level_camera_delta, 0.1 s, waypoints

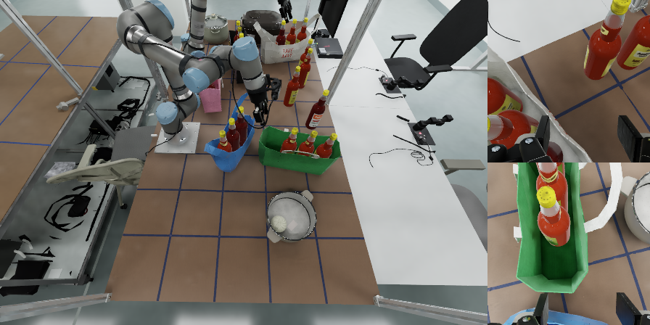R 97 635 595, 29 95 -8, -26 0 -97, 66. L 327 672 1563, 48 84 -26, -48 0 -88, 65. Camera 1007, 1 86 50, 100 -1 0

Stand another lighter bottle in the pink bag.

R500500500500500500501 L498470462501503501501
